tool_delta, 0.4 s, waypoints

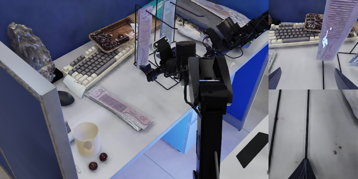R 310 831 1057, -50 78 37, 75 17 64, 4. L 61 714 884, -64 34 69, 72 -3 69, 87. Camera 843, 0 70 72, 100 0 0

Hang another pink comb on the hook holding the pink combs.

R500500500500500500496 L477405509506448497501
